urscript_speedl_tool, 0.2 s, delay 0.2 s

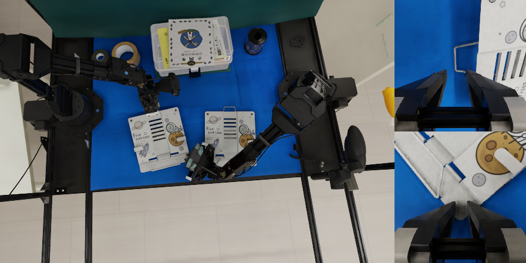R -44 925 91, -68 66 32, 43 1 90, 13. L -181 880 302, 1 100 -7, 21 -7 -97, 23. Camera 941, 0 98 21, 100 0 0

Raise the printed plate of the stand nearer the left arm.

speedl(in_tool([0.000, 0.002, 0.002, 0.00, 0.00, 0.00]), a=5) # right
rq_move(205) # right
speedl(in_tool([-0.069, 0.015, 0.003, -0.43, -0.02, -0.03]), a=5) # left
rq_move(154) # left
